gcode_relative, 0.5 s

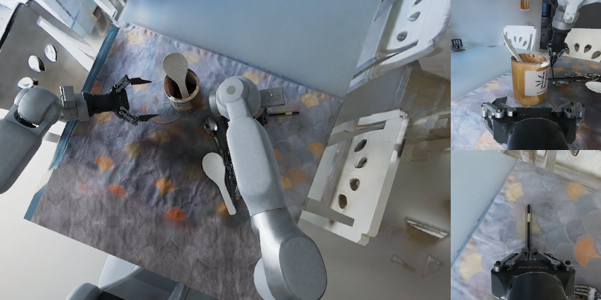R 670 -153 10, 21 -28 -94, -89 -46 -7, 4. L 586 170 62, 53 -76 -37, -82 -57 0, 101. Camera 419 -117 893, 12 5 -99, 36 -93 0

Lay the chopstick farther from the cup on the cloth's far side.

T1 G91 G1 X-0.4 Y-0.5 Z51.5 A-0.1 B-0.1 C0.1 S0.0
T2 G91 G1 X0.0 Y0.0 Z0.0 A0.0 B0.0 C0.0 S101.8
